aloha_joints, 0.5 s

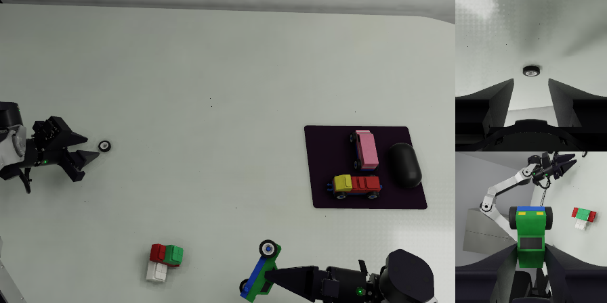R joints 25 57 11 37 -56 -112, 160 -52 209, 14 99 -9, 23 -12 -96, 31. L joints 20 122 75 -22 40 59, 454 341 38, 48 -50 -72, 72 69 0, 46. Camera 23 16 885, 46 2 -89, 5 -100 1
[0.356, 2.124, 1.307, -0.380, 0.690, 1.030, 0.53, 0.439, 0.994, 0.192, 0.647, -0.976, -1.954, 0.35]

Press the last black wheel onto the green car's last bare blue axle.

[0.342, 2.152, 1.313, -0.334, 0.691, 1.004, 0.53, 0.439, 0.994, 0.193, 0.647, -0.976, -1.954, 0.19]
